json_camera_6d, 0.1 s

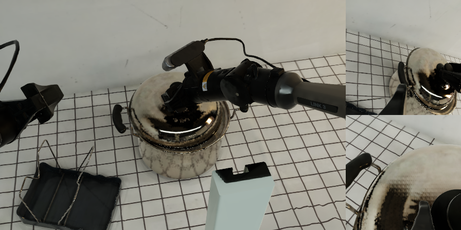R 10 -52 857, -50 2 87, 74 -51 44, 56. L -212 -17 607, 30 -35 88, 82 -37 -43, 82. Camera 813, 0 -65 -76
{"right": {"position": [0.010, -0.052, 0.857], "rotation": [-0.453, -0.858, -0.242, 0.739, -0.513, 0.436], "gripper": 0.056}, "left": {"position": [-0.212, -0.017, 0.607], "rotation": [-0.476, -0.861, -0.181, 0.825, -0.366, -0.431], "gripper": 0.082}}

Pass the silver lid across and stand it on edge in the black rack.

{"right": {"position": [0.011, -0.053, 0.860], "rotation": [-0.453, -0.857, -0.244, 0.741, -0.515, 0.431], "gripper": 0.056}, "left": {"position": [-0.210, -0.017, 0.606], "rotation": [-0.478, -0.858, -0.188, 0.824, -0.364, -0.435], "gripper": 0.081}}
